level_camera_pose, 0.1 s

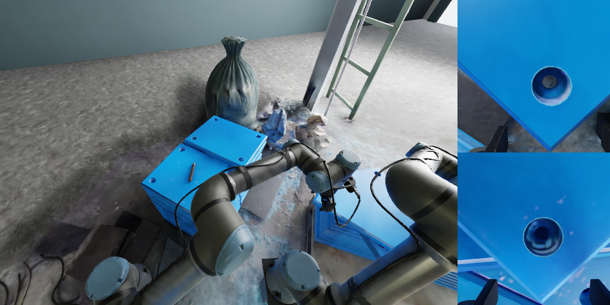R 916 793 417, -3 100 0, -10 0 99, 87. L 423 791 426, 2 100 1, 11 0 -99, 87. Camera 1236, 1 73 68, 100 -1 0
R729698354497600500490500599087 L606698356502600501511500401087

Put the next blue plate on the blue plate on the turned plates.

L606697357502600500511500401087
